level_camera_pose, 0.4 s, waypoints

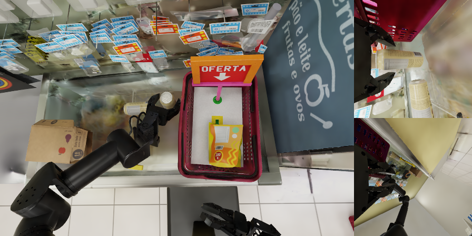R 6 765 -186, -92 -11 37, -13 -81 -57, 34. L -136 770 288, 24 57 78, -95 0 30, 91. Camera 882, -13 96 24, 99 13 0
R501691204408489537487419443034 L466693322524557578405500530091

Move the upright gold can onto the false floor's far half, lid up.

R501691204408489537487419443035 L466692322524557578405500530050
